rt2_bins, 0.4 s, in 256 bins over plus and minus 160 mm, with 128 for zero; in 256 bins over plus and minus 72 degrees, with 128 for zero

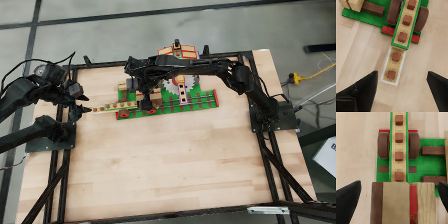R 111 92 129, -3 49 -87, 100 5 -1, 79. L 96 309 128, 6 -51 -86, -95 -30 11, 52. Camera -261 -15 890, 36 -2 -93, -9 -100 -2

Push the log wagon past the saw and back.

0 124 120 144 124 130 120 0 133 150 113 131 119 105 85
